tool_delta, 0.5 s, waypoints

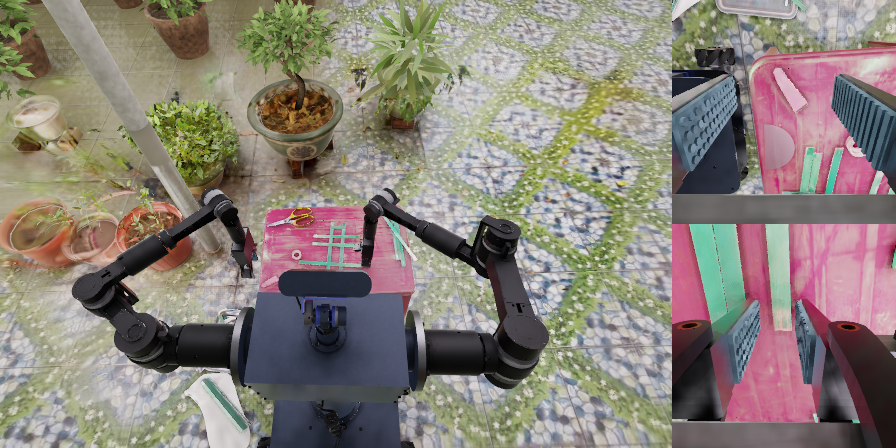R 89 1277 650, -1 100 0, 11 0 99, 25. L -328 1173 578, -1 100 0, 2 0 100, 64. Camera 1317, -2 84 55, 100 2 0

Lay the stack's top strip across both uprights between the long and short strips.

R474512479500499511502 L500500500500500500502
